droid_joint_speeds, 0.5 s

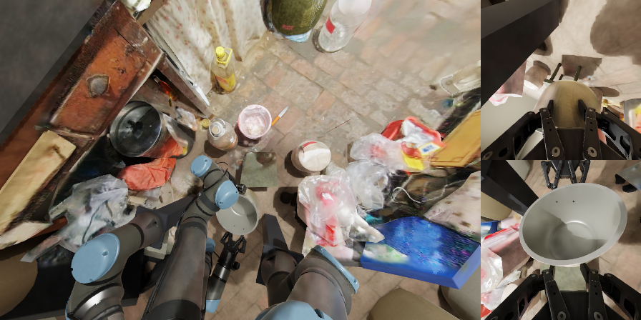R joints -28 -122 -125 -54 96 -122, 246 -60 398, -36 -38 -85, -11 92 -37, 56. L joints -187 -152 -132 19 144 69, 32 -102 350, 78 -16 -60, -10 92 -37, 56. Camera 390 -126 1097, 2 13 -99, 22 -97 -12

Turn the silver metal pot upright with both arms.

[0.09, -0.08, 0.00, 0.07, 0.04, 0.00, 0.37, -0.07, 0.03, 0.05, -0.30, -0.04, -0.27, 0.37]
